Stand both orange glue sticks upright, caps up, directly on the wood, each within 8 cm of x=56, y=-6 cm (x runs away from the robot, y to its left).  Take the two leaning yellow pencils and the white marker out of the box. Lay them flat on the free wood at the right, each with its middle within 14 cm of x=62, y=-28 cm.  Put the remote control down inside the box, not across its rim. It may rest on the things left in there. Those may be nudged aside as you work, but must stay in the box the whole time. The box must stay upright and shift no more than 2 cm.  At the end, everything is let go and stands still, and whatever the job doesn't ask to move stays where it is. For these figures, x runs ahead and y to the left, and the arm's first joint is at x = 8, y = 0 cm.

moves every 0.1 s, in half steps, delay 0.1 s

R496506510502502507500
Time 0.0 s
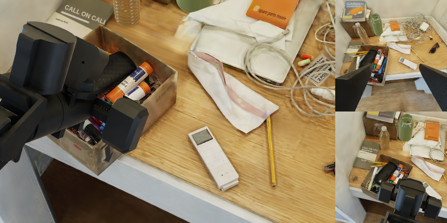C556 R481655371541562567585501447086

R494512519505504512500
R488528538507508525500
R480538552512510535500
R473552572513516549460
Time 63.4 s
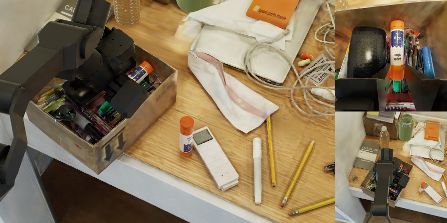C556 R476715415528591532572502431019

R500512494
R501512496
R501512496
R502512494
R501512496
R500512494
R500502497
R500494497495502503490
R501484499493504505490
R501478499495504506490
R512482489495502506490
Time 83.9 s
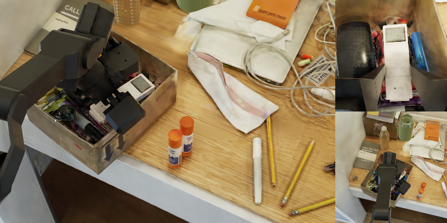C556 R476716409525592529562508422039

hold
R500502500500500500515
R500502500500500500515
R500502500500500500514
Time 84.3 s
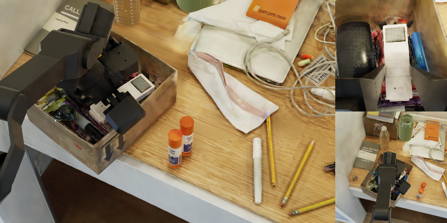C556 R476716409525592529562508422046

hold
hold
hold
hold
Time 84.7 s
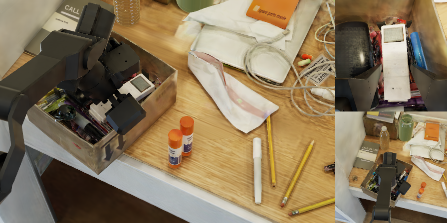C556 R477716409525592529562507422053

hold
R496486496
R492476491499498501500
R488450481500494500500
R484434473501490499500
R485416454503480497500
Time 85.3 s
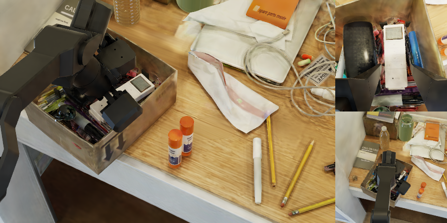C556 R475710406524592530564508423053

R485410439502470494500
R487402427504462493500
R487400424505460491500
R489412434505466491500
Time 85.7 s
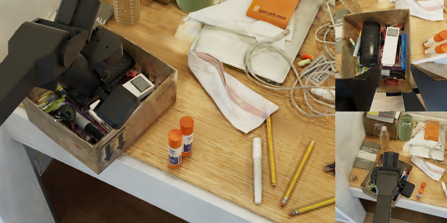C556 R472691395521591537579507439053

R488426444505470491500
R492450461504480493500
R494464473502486494500
R499484489
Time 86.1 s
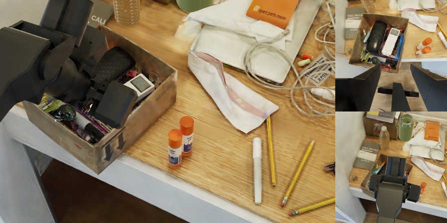C556 R470677385518588544589505455053

R501494496
hold
hold
hold
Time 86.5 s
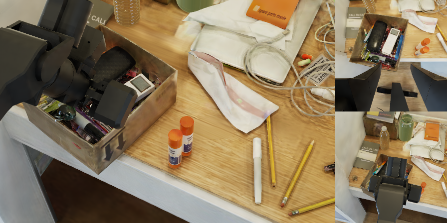C556 R470676384517588544590504456053

hold
hold
hold
hold
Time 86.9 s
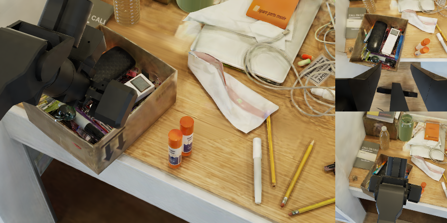C556 R470676384518588544590504456053

hold
hold
hold
hold
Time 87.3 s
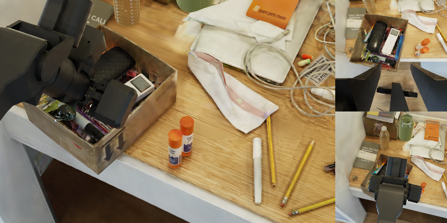C556 R470676384518588544590504456053

hold
hold
hold
hold
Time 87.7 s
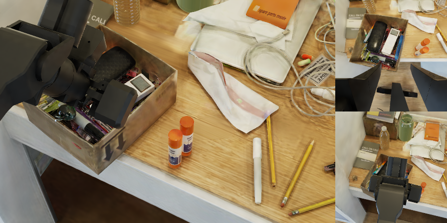C556 R470676384518588544590504456053

done
